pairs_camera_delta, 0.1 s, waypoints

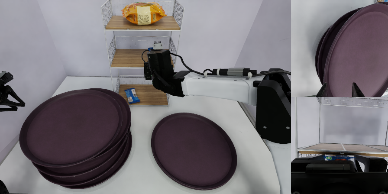R 47 -141 662, -2 -48 88, -100 5 0, 62. L -439 30 504, 36 44 82, 89 -43 -16, 33. Camera 589, 1 -75 -66

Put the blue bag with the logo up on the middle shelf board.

R: position x=-1 y=-13 z=-7 rotation rx=+3.1 ry=-2.0 rz=+2.2 grip=+13 | L: position x=+1 y=+0 z=+0 rotation rx=+0.3 ry=+0.2 rz=+0.5 grip=+1
